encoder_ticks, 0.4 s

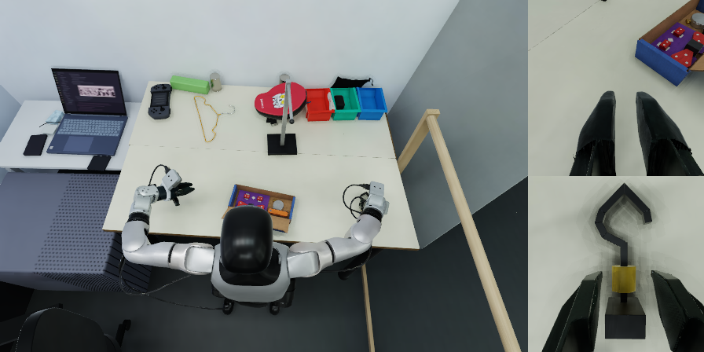R joints -39 -71 41 52 63 50 26, 281 -427 33, 42 -10 -90, -23 -97 0, 37. L joints -18 85 -31 15 -61 -1 -61, 297 240 128, 49 -71 -50, -82 -58 2, 14. Camera -186 -34 1072, 49 1 -87, 3 -100 1
1602,1241,2512,2637,2768,2620,2340,37,1844,3020,1692,2221,1353,2035,1351,14

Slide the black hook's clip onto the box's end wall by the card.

1570,1295,2538,2728,2722,2580,2380,37,1844,3020,1692,2221,1353,2035,1351,14
